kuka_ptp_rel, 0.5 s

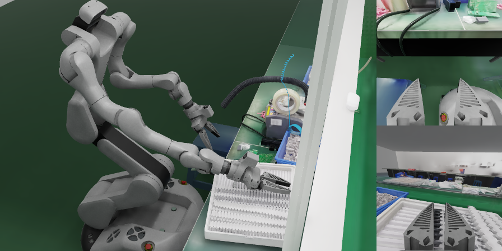R joints -29 -10 -33 -33 26 6 -1, 732 -164 101, 95 15 -26, 18 -98 7, 36. L joints 91 4 -4 -123 -2 67 -4, 310 270 -89, 58 0 -82, 0 -100 0, 119. Base. Camera 804 -1497 1270, -28 78 -56, 94 34 0

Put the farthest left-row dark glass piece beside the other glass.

R: PTP_REL {A1 -0.23, A2 0.35, A3 -0.14, A4 -0.38, A5 -0.13, A6 -0.14, A7 -0.58}
R: GRIP(35.0)
L: GRIP(118.8)
